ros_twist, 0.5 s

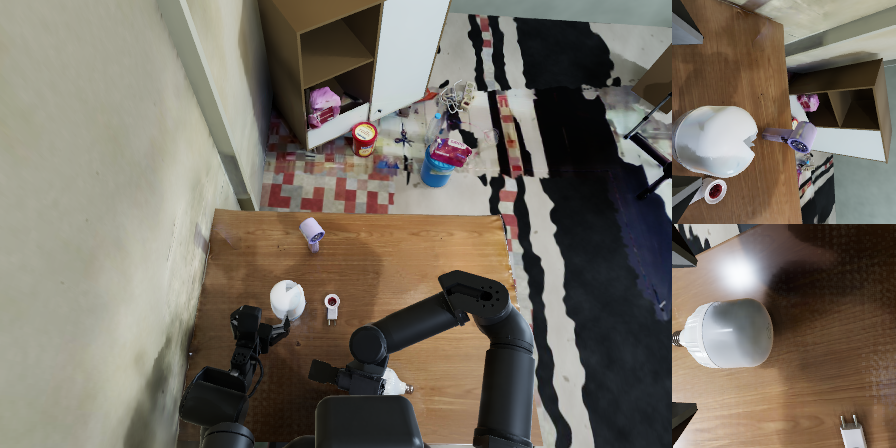R 196 -54 136, 11 -21 -97, 96 -23 16, 107. L 359 224 202, 81 -12 -57, -16 -99 -2, 107. Camera 74 48 1305, 44 0 -90, 2 -100 1

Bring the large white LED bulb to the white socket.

right_twist: {linear: {x: -0.013, y: 0.016, z: -0.005}, angular: {x: -0.07, y: 0.07, z: 0.10}}
right_gripper: {position: 0.107}
left_twist: {linear: {x: 0.000, y: 0.000, z: 0.000}, angular: {x: 0.00, y: 0.00, z: 0.00}}
left_gripper: {position: 0.107}
